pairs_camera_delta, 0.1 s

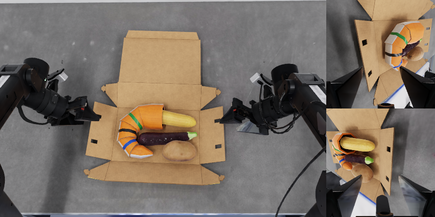R 183 45 827, -63 34 70, 77 33 54, 65. L -203 33 837, 64 37 67, 76 -17 -63, 66. Camera 848, -1 -46 -89

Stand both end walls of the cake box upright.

R: position x=+0 y=+0 z=+0 grip=+1 | L: position x=-7 y=+0 z=+0 rotation rx=-3.1 ry=-1.2 rz=-2.1 grip=+1
